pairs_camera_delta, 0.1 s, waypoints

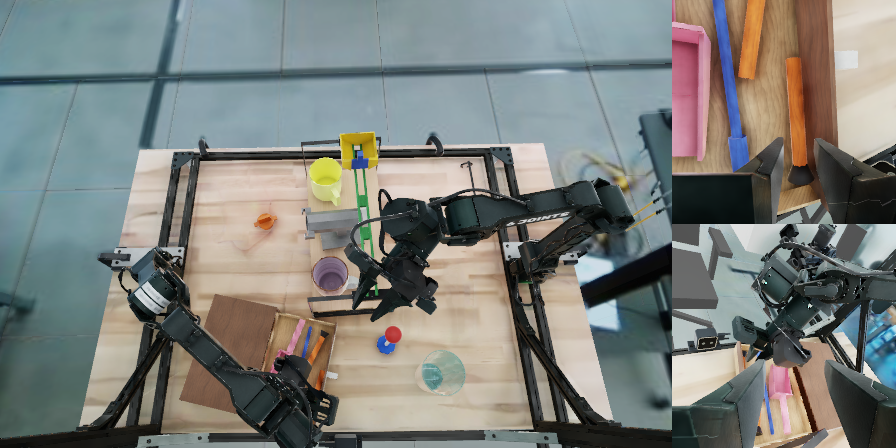R 54 152 726, -59 80 12, -80 -55 -24, 38. L -63 383 900, 31 30 90, 92 16 -37, 20. Camera 1036, -2 -40 -92

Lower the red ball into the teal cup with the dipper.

R: position x=+5 y=-27 z=+29 rotation rx=+6.4 ry=+1.0 rz=+3.4 grip=+1 | L: position x=+0 y=+0 z=+1 rotation rx=+0.1 ry=+0.0 rz=+0.3 grip=-1
